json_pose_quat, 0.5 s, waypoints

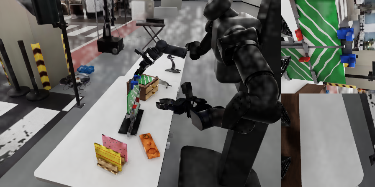R 554 -353 156, 50 -20 -84, -38 -93 -1, 50. L 309 148 228, 86 -44 -25, -46 -89 0, 31. Camera 221 1039 797, 19 -85 -50, -98 -21 0
{"right": {"position": [0.554, -0.353, 0.156], "rotation": [0.052, 0.942, -0.187, 0.275], "gripper": 0.050}, "left": {"position": [0.309, 0.148, 0.228], "rotation": [0.142, 0.770, -0.186, 0.594], "gripper": 0.031}}

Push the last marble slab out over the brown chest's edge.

{"right": {"position": [0.554, -0.358, 0.136], "rotation": [0.062, 0.940, -0.200, 0.269]}, "left": {"position": [0.309, 0.147, 0.228], "gripper": 0.032}}
